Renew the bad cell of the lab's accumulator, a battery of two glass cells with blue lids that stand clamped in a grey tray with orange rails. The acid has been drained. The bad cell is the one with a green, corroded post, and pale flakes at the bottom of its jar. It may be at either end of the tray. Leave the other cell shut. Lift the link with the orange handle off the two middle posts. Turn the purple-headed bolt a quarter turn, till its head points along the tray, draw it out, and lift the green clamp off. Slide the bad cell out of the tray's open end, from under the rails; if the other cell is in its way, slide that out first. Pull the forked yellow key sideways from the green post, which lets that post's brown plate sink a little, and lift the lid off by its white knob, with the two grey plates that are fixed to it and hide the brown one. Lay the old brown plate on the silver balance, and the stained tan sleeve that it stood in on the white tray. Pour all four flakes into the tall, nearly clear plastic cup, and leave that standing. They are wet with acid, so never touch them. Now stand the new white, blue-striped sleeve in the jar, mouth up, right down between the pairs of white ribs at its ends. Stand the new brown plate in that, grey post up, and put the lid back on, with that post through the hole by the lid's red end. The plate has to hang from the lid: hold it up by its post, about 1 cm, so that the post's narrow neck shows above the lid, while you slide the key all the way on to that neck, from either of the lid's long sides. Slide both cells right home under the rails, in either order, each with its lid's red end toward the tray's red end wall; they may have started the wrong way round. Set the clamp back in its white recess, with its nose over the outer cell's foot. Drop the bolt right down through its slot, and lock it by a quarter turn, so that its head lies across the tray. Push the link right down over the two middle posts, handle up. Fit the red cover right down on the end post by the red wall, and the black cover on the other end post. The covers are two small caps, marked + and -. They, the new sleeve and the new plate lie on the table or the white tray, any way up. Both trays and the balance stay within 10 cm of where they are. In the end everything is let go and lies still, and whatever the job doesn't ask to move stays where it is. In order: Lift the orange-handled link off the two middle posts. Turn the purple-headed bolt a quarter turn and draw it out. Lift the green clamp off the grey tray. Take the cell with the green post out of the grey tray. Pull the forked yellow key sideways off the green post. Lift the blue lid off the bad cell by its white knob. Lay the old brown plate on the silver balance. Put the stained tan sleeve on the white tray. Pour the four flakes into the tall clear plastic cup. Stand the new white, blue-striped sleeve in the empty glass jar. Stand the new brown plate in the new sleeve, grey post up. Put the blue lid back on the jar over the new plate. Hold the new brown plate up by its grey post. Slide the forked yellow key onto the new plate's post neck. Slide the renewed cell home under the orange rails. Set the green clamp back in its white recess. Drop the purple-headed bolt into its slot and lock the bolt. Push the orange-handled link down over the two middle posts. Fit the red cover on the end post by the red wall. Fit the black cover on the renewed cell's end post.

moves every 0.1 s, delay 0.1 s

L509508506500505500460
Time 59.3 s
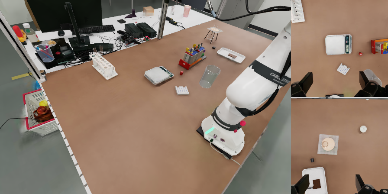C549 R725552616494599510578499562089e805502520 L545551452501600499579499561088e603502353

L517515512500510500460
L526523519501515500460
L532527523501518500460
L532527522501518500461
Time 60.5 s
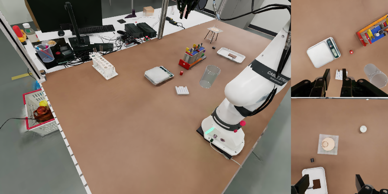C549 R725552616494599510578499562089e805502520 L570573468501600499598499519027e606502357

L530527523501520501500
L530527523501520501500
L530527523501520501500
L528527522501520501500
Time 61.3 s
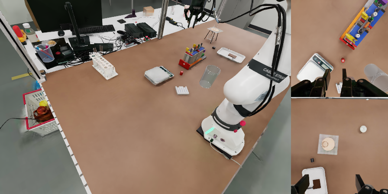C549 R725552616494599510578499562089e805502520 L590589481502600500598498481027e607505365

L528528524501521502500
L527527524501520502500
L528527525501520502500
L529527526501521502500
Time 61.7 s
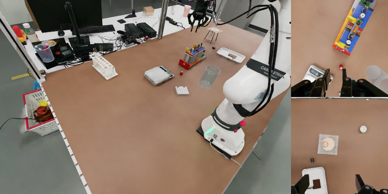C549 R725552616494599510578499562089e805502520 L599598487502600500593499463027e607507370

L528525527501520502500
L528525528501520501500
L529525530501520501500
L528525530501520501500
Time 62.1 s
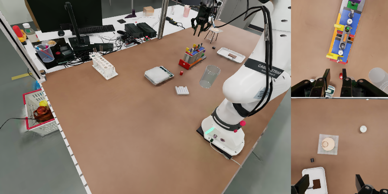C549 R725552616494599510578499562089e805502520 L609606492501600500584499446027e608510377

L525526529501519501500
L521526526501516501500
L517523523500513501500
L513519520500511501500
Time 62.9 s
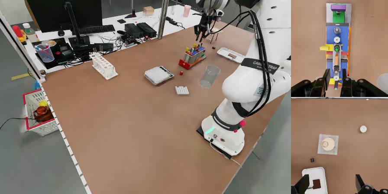C549 R725552616494599510578499562089e805502520 L618619500501600500571499430027e608516387

L504508510501504501500
L503508509501504501500
L503508509501504501500
L503508509501504501500
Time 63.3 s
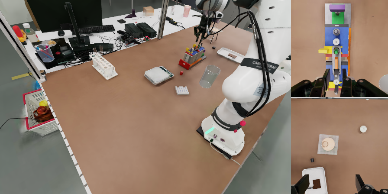C549 R725552616494599510578499562089e805502520 L619622500501600500570499429027e608518388

L502506509501504501500
L502503508501503502500
L501501508501503502500
L501499507501503501500
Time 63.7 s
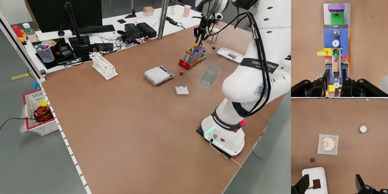C549 R725552616494599510578499562089e805502520 L620624501501600499569499428027e608518389

L501499507
L500499507
L500499507
L500499507
L501499506
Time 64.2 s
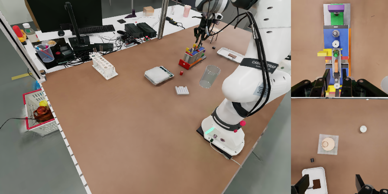C549 R725552616494599510578499562089e805502520 L620624501501600500568499427027e608518389

L501500504
L501500502
hold
hold
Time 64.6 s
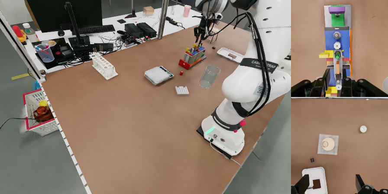C549 R725552616494599510578499562089e805502520 L620624502501600500567500426027e608519390

hold
L500507499
L500514498
L501521497500499501500
L500526496
L500526495
L499522494
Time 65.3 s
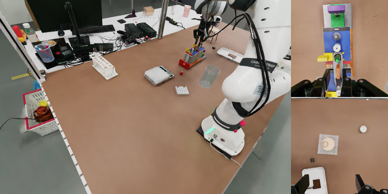C549 R725552616494599510578499562089e805502520 L620630503501600500567500425027e608521392

L499516494
L498511495
L498506495
L498503495501497501500
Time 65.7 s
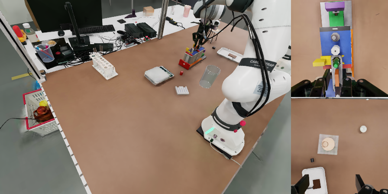C549 R725552616494599510578499562089e805502520 L620634503501600500566499425027e607522393

L498502494501497501500
L498501494500497501500
L498501493500497501472
L498501494500497501472
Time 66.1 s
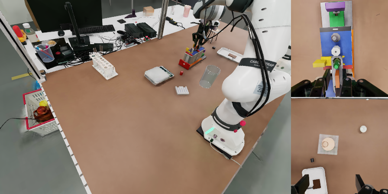C549 R725552616494599510578499562089e805502520 L620635503501600501566500425025e607522393

L498501494500497501475
L498501493500497501484
L498501493500497501485
L498501493500497501485
L498501493500497501490
L498501493500497501490
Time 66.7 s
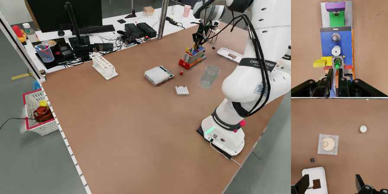C549 R725552616494599510578499562089e805502520 L620635503501600501566500425014e607522393

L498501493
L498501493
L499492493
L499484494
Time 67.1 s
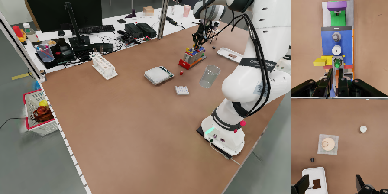C549 R725552616494599510578499562089e805502520 L620635503501600501568501427014e608522393

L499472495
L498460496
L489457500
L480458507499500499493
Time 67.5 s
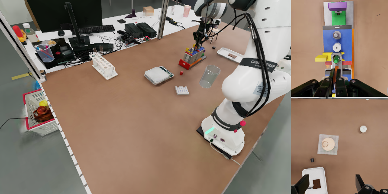C549 R725552616494599510578499562089e805502520 L619628502499600502568502427001e608520390

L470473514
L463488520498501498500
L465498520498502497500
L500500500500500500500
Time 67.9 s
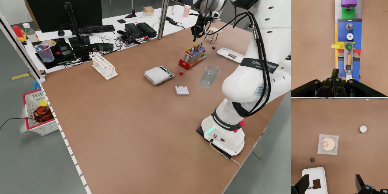C549 R725552616494599510578499562089e805502520 L608621505497600503570504429000e607518389

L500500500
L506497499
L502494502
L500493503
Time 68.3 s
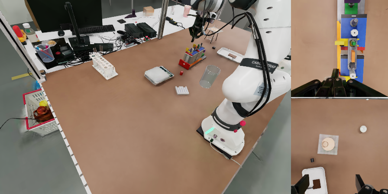C549 R725552616494599510578499562089e805502520 L608623504497600502570504429000e606519390

L500494503
L500494502
L500495502
L506495501500501499528
L513495500500502498528
L521497498500502498525
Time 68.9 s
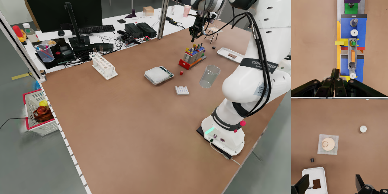C549 R725552616494599510578499562089e805502520 L609623504497600502570504429011e606519389

L528499497500503497516
L528504496500502497507
L526508497500502497500
L518506499
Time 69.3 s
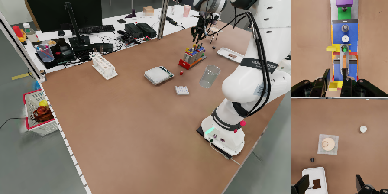C549 R725552616494599510578499562089e805502520 L616625502498600501568502427027e607519389

L512508500
L508509502
L507510504
L506507505
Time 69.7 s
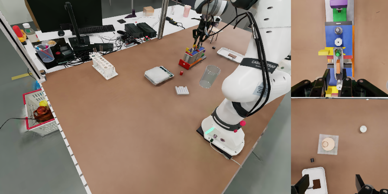C549 R725552616494599510578499562089e805502520 L618628501498600501568502427027e608519390

L506506506
L505506507
L505508507
L505507507
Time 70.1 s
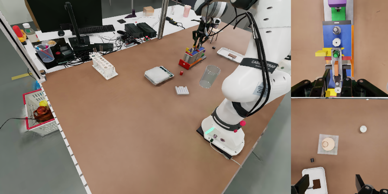C549 R725552616494599510578499562089e805502520 L618630500499600501568502427027e608519390

L504507508
L504507508
L503505508
L503503508
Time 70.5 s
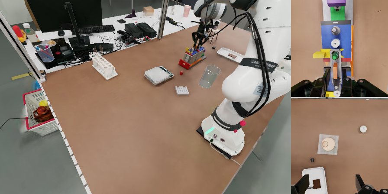C549 R725552616494599510578499562089e805502520 L618632500499600501568501427027e608520390

L503501508
L503499508
L502499507
L502499507
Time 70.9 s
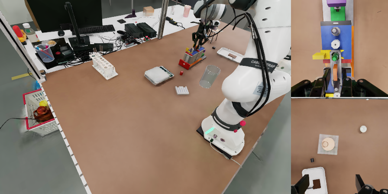C549 R725552616494599510578499562089e805502520 L618633501499600501568502427027e608520391

L502499506
L502499506
L502499506
L502499506
L502499506
L502499506
L502499504
L501500502
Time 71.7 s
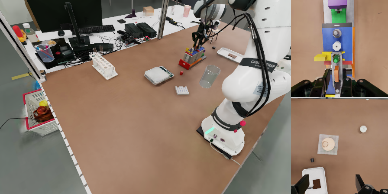C549 R725552616494599510578499562089e805502520 L619633502500600502568502427027e608520391

hold
hold
hold
hold
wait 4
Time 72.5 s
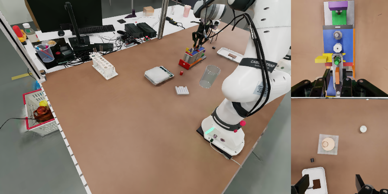C549 R725552616494599510578499562089e805502520 L619633503500600502568502427027e607521392

hold
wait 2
L500501498
L500501498
L500502497
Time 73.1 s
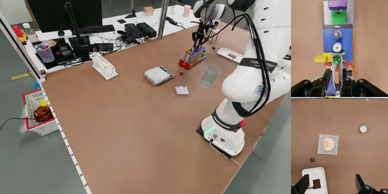C549 R725552616494599510578499562089e805502520 L619633502500600502568501427027e607521392

L500502497
L500501497
L500501498500500500472
L500501498500500500472
L500501498500500500475
L500501498500500500485
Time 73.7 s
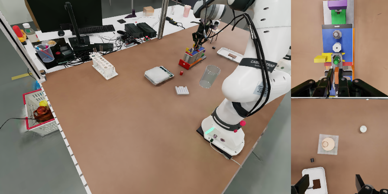C549 R725552616494599510578499562089e805502520 L619633502500600502568501427008e607521392

L499501498500500500492
L499501498500500500492
L499501498500500500492
L499501498
L499501498
L499501498
L499501498
L499496498
L499491498
L499482498
L499473498
L500462498
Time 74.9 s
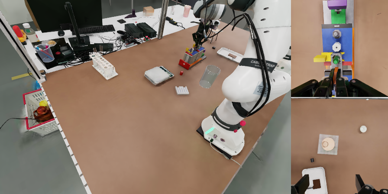C549 R725552616494599510578499562089e805502520 L619632502500600501568501427007e607520391

L500454498
L495452501
L489453504
L478465510
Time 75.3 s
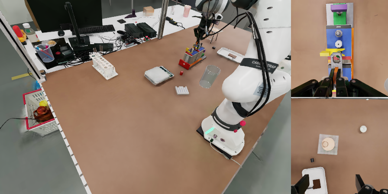C549 R725552616494599510578499562089e805502520 L617621502498600502568502427007e607518389

L470476516
L475486515
L475501518500501497492
L476513522500502497492
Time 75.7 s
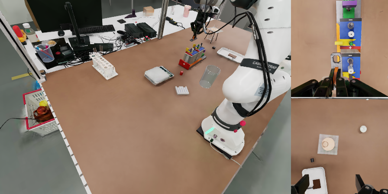C549 R725552616494599510578499562089e805502520 L608615505498600502569503427007e605518388

L478518522500502497492
L480527523500501497492
L482533523
L484537523
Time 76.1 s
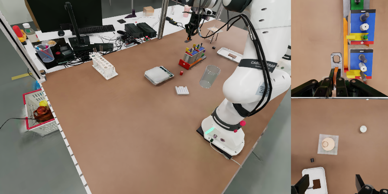C549 R725552616494599510578499562089e805502520 L599623508499600500569501427007e602523393

L485540524502502499492
L485541523503502499492
L484541523503502500492
L487529520503502500492
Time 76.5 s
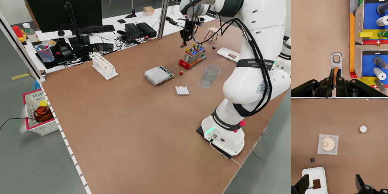C549 R725552616494599510578499562089e805502520 L595636511501600500569499427007e599529399

L487529520503502500492
L486530521503502501492
L484534521503502501492
L486537520502502501492
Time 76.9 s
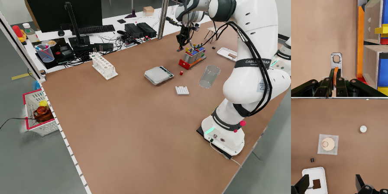C549 R725552616494599510578499562089e805502520 L591646513501600500569499427007e597536403

L489536519502502501492
L491531518503502501492
L493522517503502501492
L495516515503501501492
